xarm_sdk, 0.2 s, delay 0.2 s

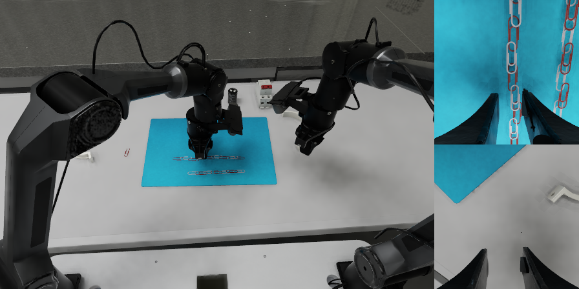R 260 -222 99, -3 0 -100, 75 -66 -2, 26. L 311 15 30, 0 -1 -100, -100 3 0, 21. Camera -148 -5 596, 64 -2 -76, -4 -100 0
right.set_servo_cartesian([260.4, -222.0, 99.4, -178.8, 1.3, 48.8])
right.set_gripper_position(221)
left.set_servo_cartesian([311.0, 14.5, 29.8, -179.9, -0.3, -91.6])
left.set_gripper_position(183)

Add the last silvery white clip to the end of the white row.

right.set_servo_cartesian([260.2, -221.8, 99.3, -178.7, 1.3, 48.9])
right.set_gripper_position(227)
left.set_servo_cartesian([362.8, -6.3, 50.7, -177.0, -5.5, -83.4])
left.set_gripper_position(231)
